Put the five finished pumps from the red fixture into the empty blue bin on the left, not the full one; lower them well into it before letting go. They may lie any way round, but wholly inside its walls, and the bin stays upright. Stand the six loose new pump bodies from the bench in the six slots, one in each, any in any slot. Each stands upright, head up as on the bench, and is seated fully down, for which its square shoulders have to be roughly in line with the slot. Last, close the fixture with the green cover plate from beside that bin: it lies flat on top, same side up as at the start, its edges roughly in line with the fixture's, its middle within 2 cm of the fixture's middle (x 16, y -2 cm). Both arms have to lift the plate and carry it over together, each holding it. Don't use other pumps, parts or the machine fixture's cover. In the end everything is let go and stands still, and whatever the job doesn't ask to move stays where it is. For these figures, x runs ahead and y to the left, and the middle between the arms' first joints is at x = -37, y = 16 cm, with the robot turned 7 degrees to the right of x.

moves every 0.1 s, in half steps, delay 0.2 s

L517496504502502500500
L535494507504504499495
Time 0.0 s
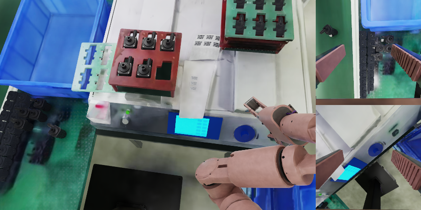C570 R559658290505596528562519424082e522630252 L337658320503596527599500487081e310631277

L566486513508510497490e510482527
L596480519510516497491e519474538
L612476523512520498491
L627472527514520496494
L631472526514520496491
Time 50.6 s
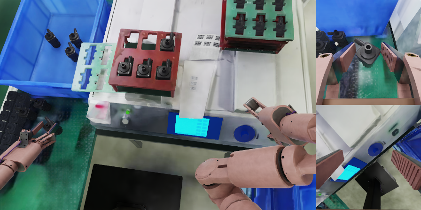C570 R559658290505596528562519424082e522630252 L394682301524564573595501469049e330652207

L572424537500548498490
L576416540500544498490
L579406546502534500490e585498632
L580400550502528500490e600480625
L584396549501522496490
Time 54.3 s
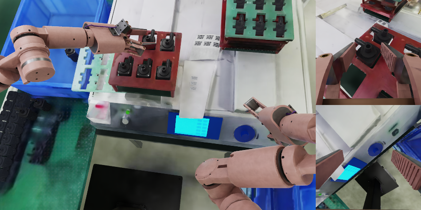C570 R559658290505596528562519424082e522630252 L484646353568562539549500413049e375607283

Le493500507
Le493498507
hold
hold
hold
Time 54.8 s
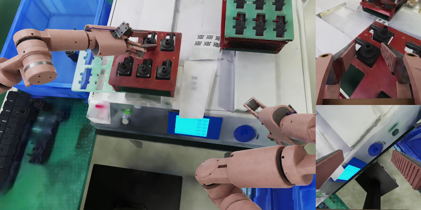C570 R559658290505596528562519424082e522630252 L484646353568562539549501413049e374607284

L500500500500500500514
L500498500500500500513
L498498500500500500511
L500500500
hold
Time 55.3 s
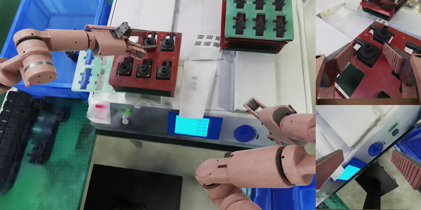C570 R559658290505596528562519424082e522630252 L484646353568561539549501413060e374607284

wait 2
L496482499
L491466495
L485450482500498502500
L479442467499496504500
L478458430493492509500
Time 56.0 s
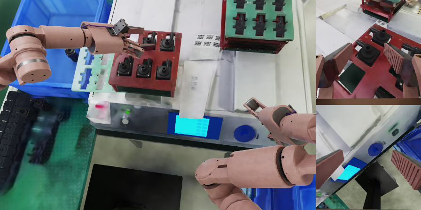C570 R559658290505596528562519424082e522630252 L482640351567563539550501413060e374607284

L476478398488486516500
L483492403490488514500e520498487
L490500417491490511500e515492494
L498514456495494509500
L509526489
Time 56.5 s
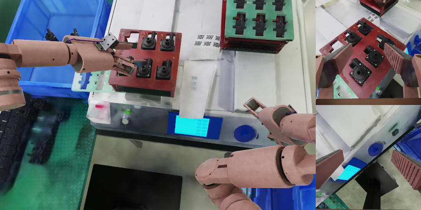C570 R559658290505596528562519424082e522630252 L476635328554574540559500419060e377608282

L506518499
L502506498
L500500500e495494507
Le495494507
hold
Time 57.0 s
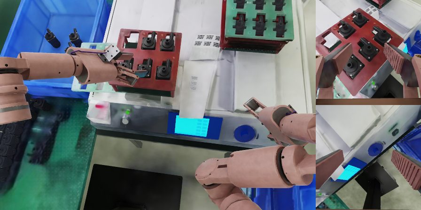C570 R559658290505596528562519424082e522630252 L477638327554574540559500420060e378608281

hold
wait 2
L506512503
L511524507
L511528507500498500500
L511528507
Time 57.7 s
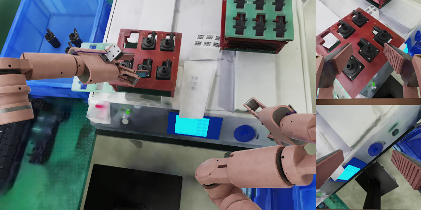C570 R559658290505596528562519424082e522630252 L479640328554574540560500420060e377607281

L509524505e493490511
L505520503e492488515
L501512506
L503508504
L502508502
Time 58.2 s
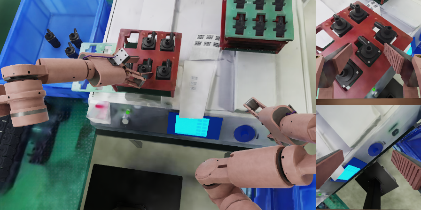C570 R559658290505596528562519424082e522630252 L480646329554574541560500420060e377607282

L502508500
L500504500500500500460
L500500500498500500460
L500500500498500500460
L500500500500500500460
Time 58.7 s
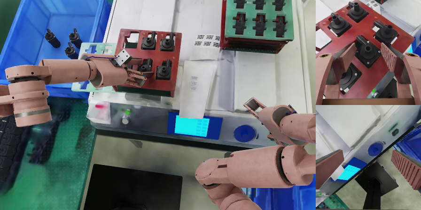C570 R559658290505596528562519424082e522630252 L481647329554574540560500420049e377607282

L500500500500500500460
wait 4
L500484500
L500468500
L500438502
L500414502
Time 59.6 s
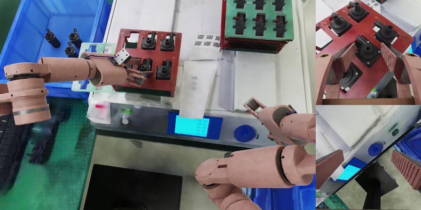C570 R559658290505596528562519424082e522630252 L480642330553575540560500420049e378603283

L497408506502498500490
L491412511
L463440539502492500490
L438464565502486498490
L416492582500482500490
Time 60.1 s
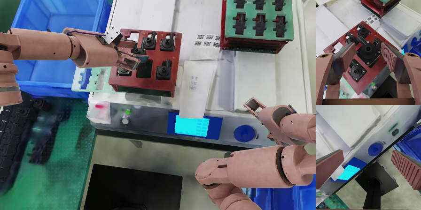C570 R559658290505596528562519424082e522630252 L477623333552574542562500422049e378595286

L406510592500482500490
L400522593500480500490
L399528589500478500490
L398538581500478500490
L395544573500478500490e450544507
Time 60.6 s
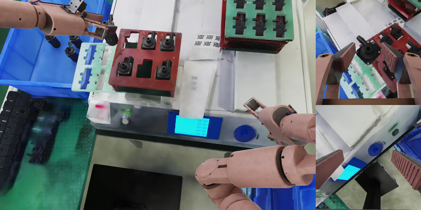C570 R559658290505596528562519424082e522630252 L452625357544574551576500434049e365599293

L392554563498478500490e450550501
L391562556498478500490
L389566548500478500490
L390574537500478500490
L391584527498478502490
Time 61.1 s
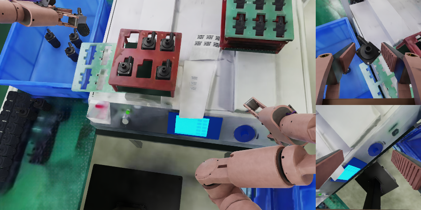C570 R559658290505596528562519424082e522630252 L423640374532574559588500452049e350611293

L392584521498478502490
L393586517500478500490
L393588515500478500490
L393594513498478500490
L399592514498478500490
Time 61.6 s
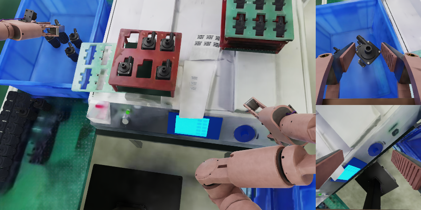C570 R559658290505596528562519424082e522630252 L393662380519574564596500471049e335625287

L422600509498484502490
L446606505500490502490
L472588500498494500490
L492566497
L500540500
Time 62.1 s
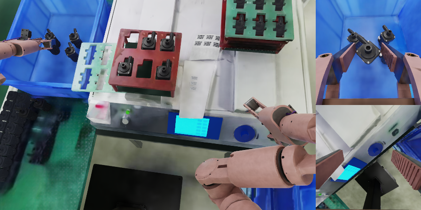C570 R559658290505596528562519424082e522630252 L375689383510575566599500484049e327634278

L500526498
L500514500
hold
hold
hold
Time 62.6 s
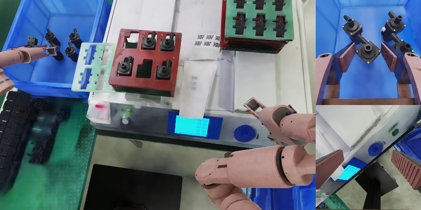C570 R559658290505596528562519424082e522630252 L375693383510575566599500485049e327636277

L500498500502500500514
L500498500502500500513
L498502498500500500511
hold
hold
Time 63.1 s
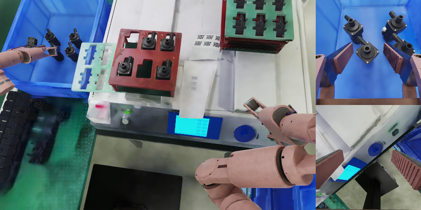C570 R559658290505596528562519424082e522630252 L375693383510574566599500485060e327636276

hold
L499484496
L499468492
L488442484500494500500
L477424477500486500500
L456422472502470500500
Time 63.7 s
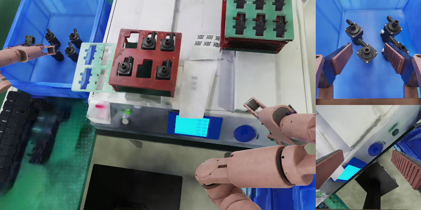C570 R559658290505596528562519424082e522630252 L373684380507575566599501488060e327636276

L433424469502458500500
L427434466502456500500
L421440467504452499500
L412458462502452500500
L408468460502454500500
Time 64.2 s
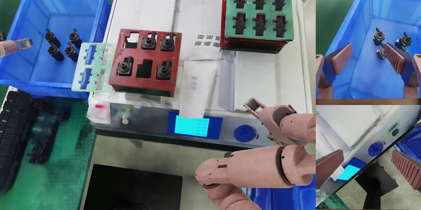C570 R559658290505596528562519424082e522630252 L353666370479573565595501530060e330637275

L402488461502456500500
L396506460502460502500
L393524458502462502500
L393536458500464502500
L397548458500462502500
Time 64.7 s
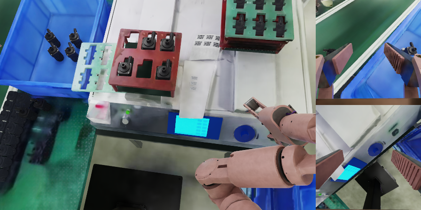C570 R559658290505596528562519424082e522630252 L328665361457572555578500562060e331639273

L405554459500460502500
L412562460500458502500
L418568463500454500500
L435564467498458500500
L450556475500462500500
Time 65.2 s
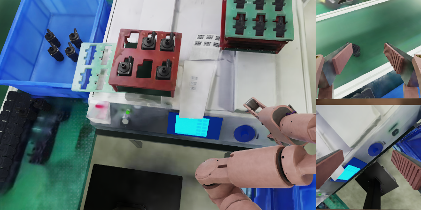C570 R559658290505596528562519424082e522630252 L300683349437571530543500590060e328642268

L467542482500474500500
L480526489500484502500
L489512495500492502500
hold
hold
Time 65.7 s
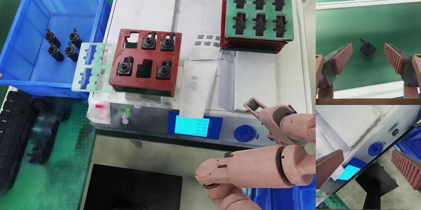C570 R559658290505596528562519424082e522630252 L294691345431570518526500597060e329640270

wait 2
L492516503
L485532506
L478538505
L477540505500502500500
L482532502
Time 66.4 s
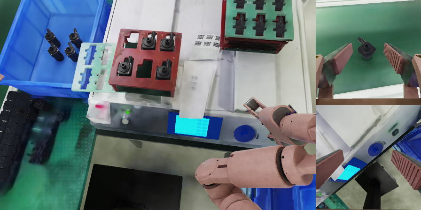C570 R559658290505596528562519424082e522630252 L291697347432570519527500596060e328640270

L486524500
L492514501
L496506501
L498504500500500500460
L498502500500500500460
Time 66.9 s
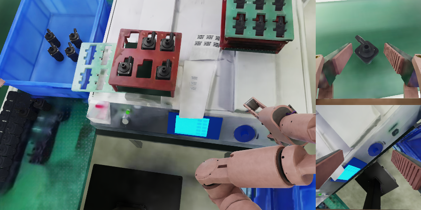C570 R559658290505596528562519424082e522630252 L288702347432570520527500596060e327641269

L500500500500500500460
L500500500500500500460
L500500500500500498460
hold
hold
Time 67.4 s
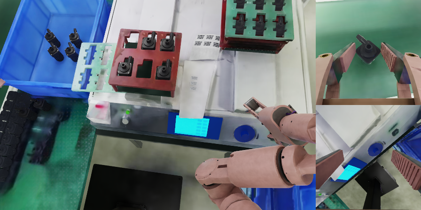C570 R559658290505596528562519424082e522630252 L288702347432571520527499596049e327641269

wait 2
L500484500
L500468500
L500436502
L500412502
L513392504502506500490
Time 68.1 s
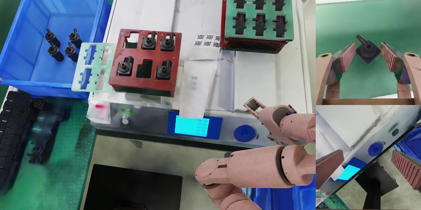C570 R559658290505596528562519424082e522630252 L288692346432571519527501596049e326640271

L525378507500512500490
L554394513502524500490
L581412517504536499490
L595432513500542500490
L601442516500546500490
